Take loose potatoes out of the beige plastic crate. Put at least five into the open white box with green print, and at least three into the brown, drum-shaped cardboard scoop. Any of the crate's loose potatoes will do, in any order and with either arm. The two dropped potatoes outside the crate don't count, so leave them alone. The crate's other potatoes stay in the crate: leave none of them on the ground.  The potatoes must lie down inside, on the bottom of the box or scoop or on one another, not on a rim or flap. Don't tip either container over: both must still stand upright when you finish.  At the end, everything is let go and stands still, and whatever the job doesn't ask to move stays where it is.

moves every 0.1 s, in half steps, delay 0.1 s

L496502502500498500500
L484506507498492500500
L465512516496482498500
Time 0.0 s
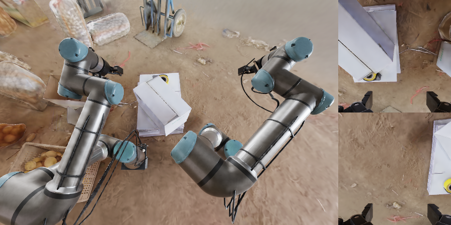C564 R612653382500588547400500501087 L427650382501588547400501499087

L437522527494470496500
L408532536492458496500
L376544542490446494500
L342556544486434493500
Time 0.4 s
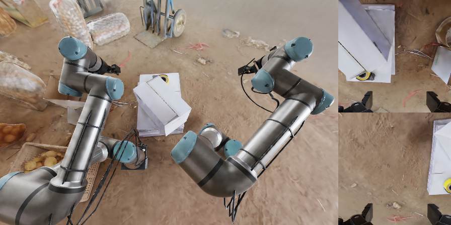C564 R612653382500588547400500501087 L421653385496589545401502488087

L308570539486424491500
L275586527483414489500
L242602508483404487500
L294582500487424489500
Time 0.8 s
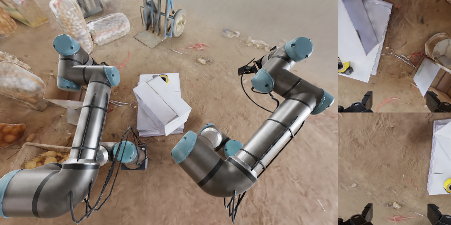C564 R612653382500588547400500501087 L399661390487592536409504459087

L273594477487420489500
L249610448487412487500
L297590452489430488500
L266610421487420487500
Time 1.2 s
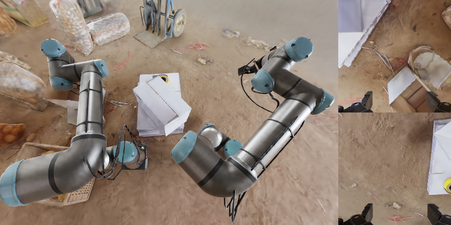C564 R612653382500588547400500501087 L371672388481595525429504430087

L329582434492440490500
L293606398491428486500
L265630355491416484500
L308608373493430488500
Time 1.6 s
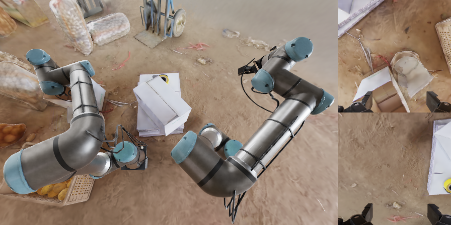C564 R612653382500588547400500501087 L343686377480597514457504410087

L287632328491418484500
L347598367493440488500
L329622320493428486500
L373594360496444490500
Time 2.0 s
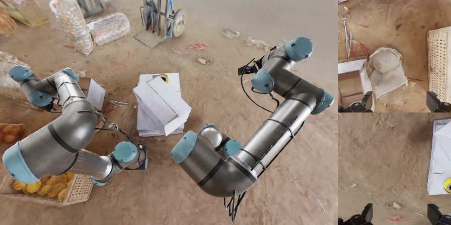C564 R612653382500588547400500501087 L322699361482598505483502402087

L355620309495432488500
L393594349496448490500
L380620298495434488500
L412592342498450490500
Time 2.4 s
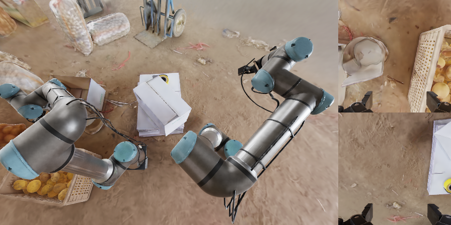C564 R612653382500588547400500501087 L306712341486599499509500400087

L406618292497436488500
L412638252497428486500
L432616293497440488500
L443628264497436488500
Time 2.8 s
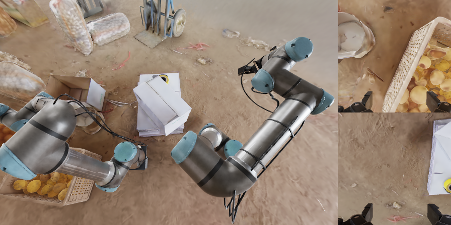C564 R612653382500588547400500501087 L293728313493600494537497407087

L458634256497434488500
L471606305498448490500
L484610299498446490500
L495606306500448490500
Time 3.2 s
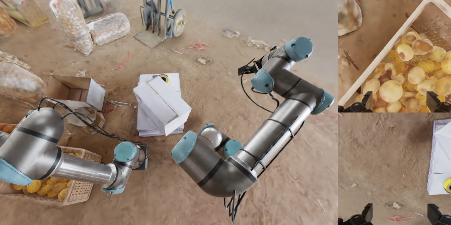C564 R612653382500588547400500501087 L288741290499600492556494418087

L505602312500450490500
L510590333500456492500
L510570373500466494500
L508546418500478496500
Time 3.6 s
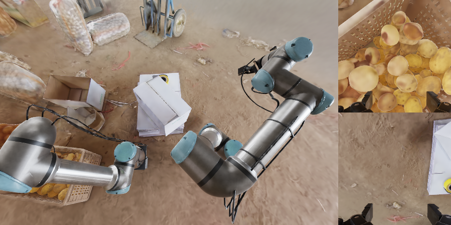C564 R612653382500588547400500501087 L289754266505600492573491432087

L504526452500488498500
L503514476500494498500
L499506488
L500504494
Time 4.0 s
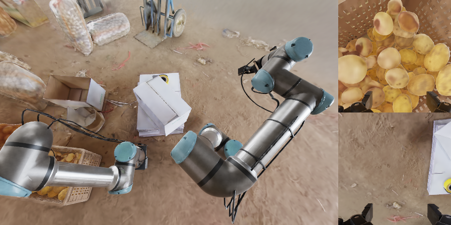C564 R612653382500588547400500501087 L289757260506599492576490436087

hold
hold
hold
hold
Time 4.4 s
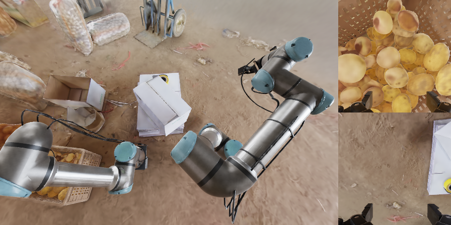C564 R612653382500588547400500501087 L289757260507599492576490436087

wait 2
L502510502
L502522500
L504534500
L506544500
L508548498
L506544498
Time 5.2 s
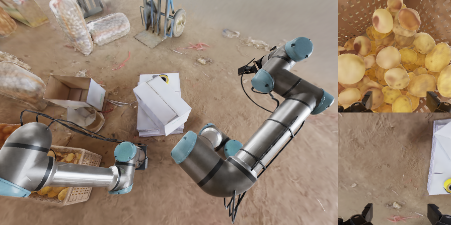C564 R612653382500588547400500501087 L289761260507599492576490436087

L508546498
L508546498500502500500
L508548498
L508550498
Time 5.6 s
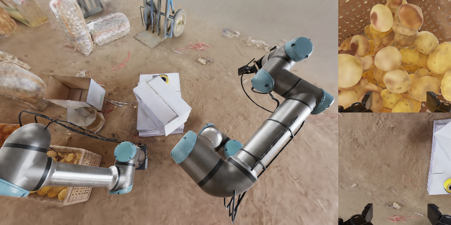C564 R612653382500588547400500501087 L290766260507599492576490436087

L508550496
L506546496
L506546496
L506546496
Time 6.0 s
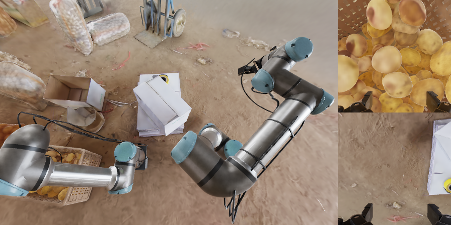C564 R612653382500588547400500501087 L291772259507599492576490436087

L506548496
L506550496
L506550496
L506550496
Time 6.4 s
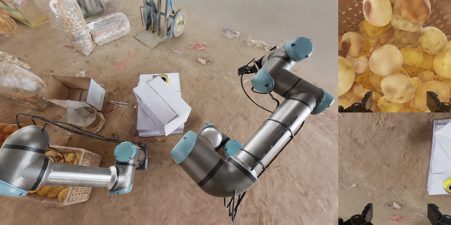C564 R612653382500588547400500501087 L291778259507599492576490436087

L506550496
L506546496
L504538498
L504532498
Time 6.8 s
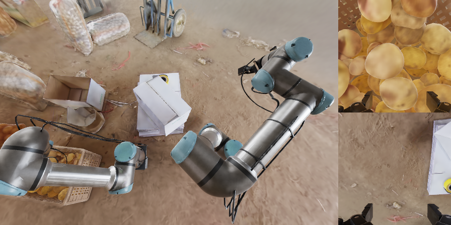C564 R612653382500588547400500501087 L291783258507599492576490436087

L504522498
L504516498
L504512498
L502508498
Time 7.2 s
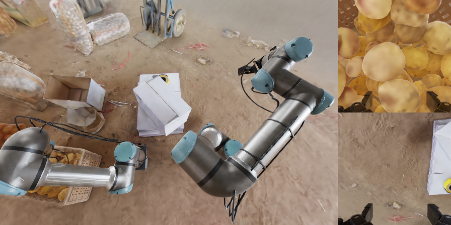C564 R612653382500588547400500501087 L292786258507599492576490436087

L502506500500502500460
L502504500500502500460
L502502500500502500460
hold
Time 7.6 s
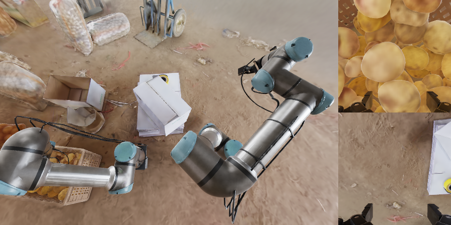C564 R612653382500588547400500501087 L292786258507599492576490435081

L502502500500500500460
L502500500500500500460
L502500500500500500460
L500500500500500500460
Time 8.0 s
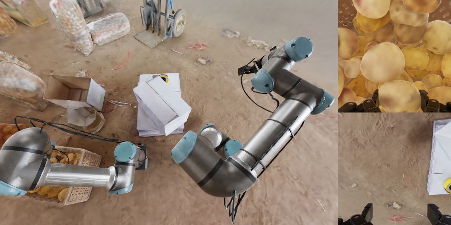C564 R612653382500588547400500501087 L292787258506600492575490435065

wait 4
L498468504
L496438508
L494398532
L489364557
L486354589
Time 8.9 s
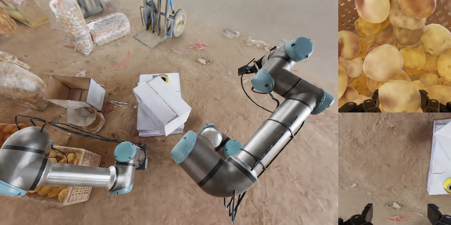C564 R612653382500588547400500501087 L292781259507599492575490435065

L488382579
L489386597
L489390613
L488384633
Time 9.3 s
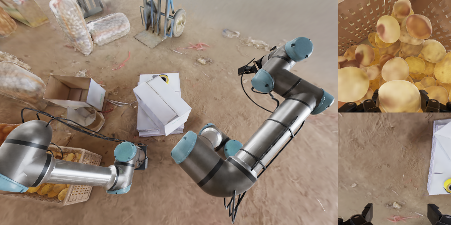C564 R612653382500588547400500501087 L291765270507599492575490435065

L489408609
L491414605
L491422599
L494440574
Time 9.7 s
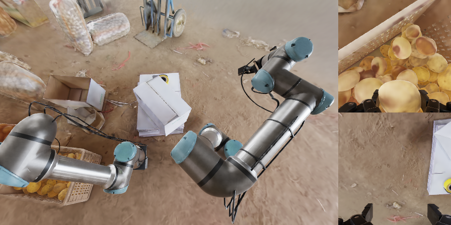C564 R612653382500588547400500501087 L290755283507599492575490435065

L495456552
L495472530
L497482516
L496488510
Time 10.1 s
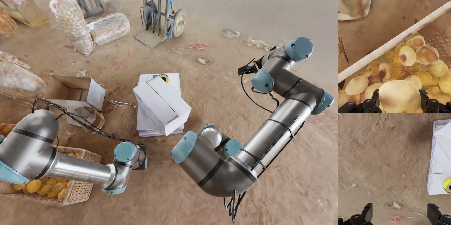C564 R612653382500588547400500501087 L289750290507599492575490435065

L496492506
L498496502
hold
hold
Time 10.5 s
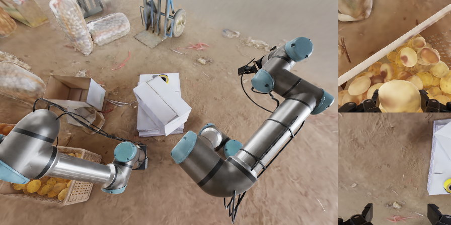C564 R612653382500588547400500501087 L289749291507599492575490435065

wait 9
L496500508
L483498527500496500490
L465496556502490500490
L443492595504482500490
L425488638504476498490
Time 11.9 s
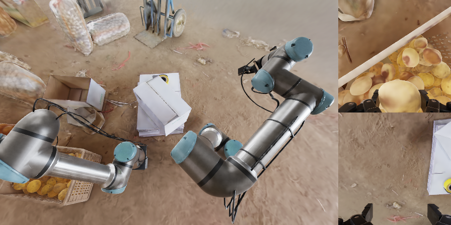C564 R612653382500588547400500501087 L287749293507600493577490436065

L413486678506468496490
L406486717506462496490
L406486753506458494490
L430488704504466496490
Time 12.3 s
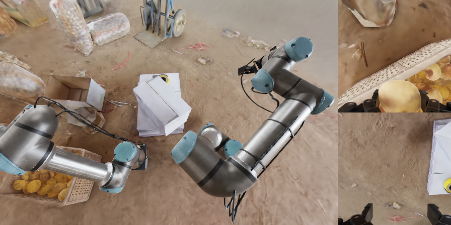C564 R612653382500588547400500501087 L277748312509600496584490446065

L439488725502464494490
L450490749502460492490
L464492702502468494490
L475492731502462492490
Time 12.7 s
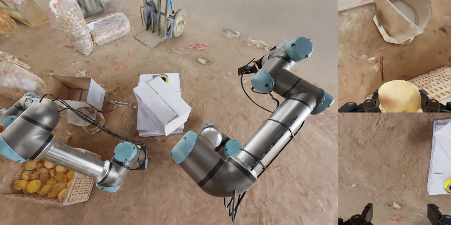C564 R612653382500588547400500501087 L268746343512599499592488462065

L490492755500458490490
L498494708500466492490
L513494734498462490490
L532496749497460488490
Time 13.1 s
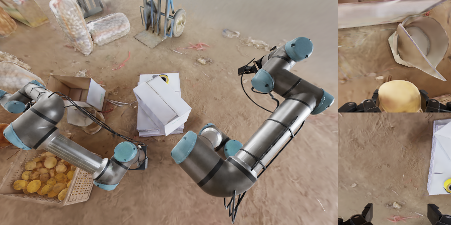C564 R612653382500588547400500501087 L267746367515599501596485475065

L530498699498468490490
L546498714495464488490
L563500719495462488490
L579500728493460488490
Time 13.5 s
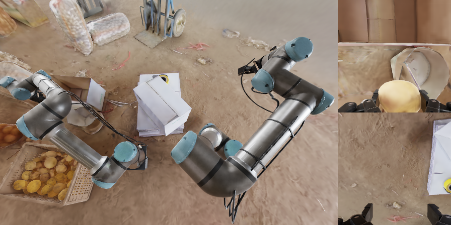C564 R612653382500588547400500501087 L271746396520598502598480492065

L593502726491460486490
L598502708491462488490
L595502678491468488490
L583502642494474490490
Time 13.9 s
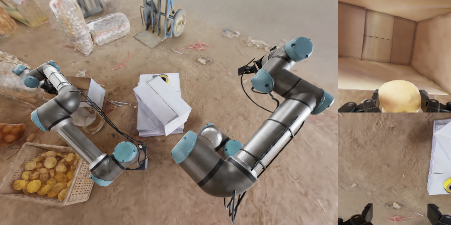C564 R612653382500588547400500501087 L280746419524597503597476507065

L565502603496480492490
L543500566496488496490
L526500539498492498490
L515498521
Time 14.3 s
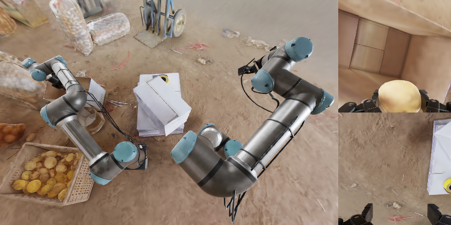C564 R612653382500588547400500501087 L288747434527596502595473516065

L509498512
L504498506
L502498506
L502498504
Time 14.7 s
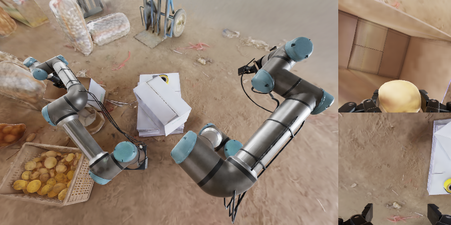C564 R612653382500588547400500501087 L289747435527596502595473517065

hold
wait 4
L492542504
L481648511500494500490
L473788513498488500490
